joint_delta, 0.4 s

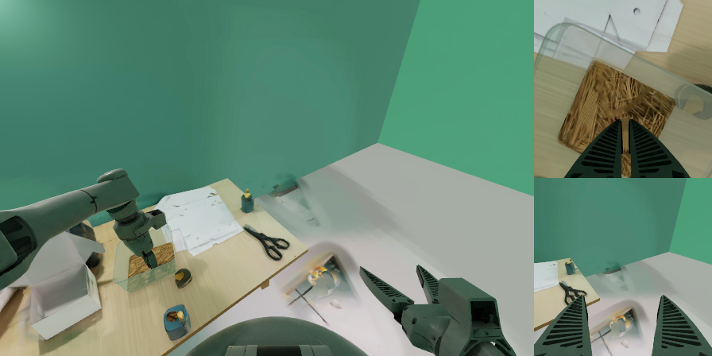R joints -129 2 8 -164 4 -18 5, 332 -258 262, 93 0 -38, 1 -100 2, 119. L joints -4 52 67 -68 -13 64 -57, 515 435 22, 1 0 -100, -58 -81 0, 11. Base. Camera 38 23 708, 84 0 -55, 0 -100 0

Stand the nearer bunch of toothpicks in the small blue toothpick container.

L515538461481457481490496 B500500499
